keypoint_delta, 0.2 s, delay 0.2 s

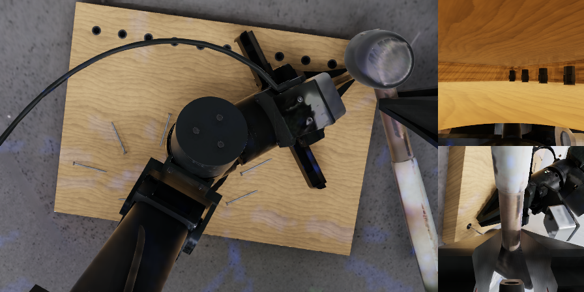R 138 609 -44, -90 43 9, -44 -87 -20, 20. L 96 671 -23, 82 39 41, -45 0 89, 9. Camera 708, -4 99 -14, 100 5 0

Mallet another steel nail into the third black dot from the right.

R500508498497492493513528502 L467484485504496496500497504
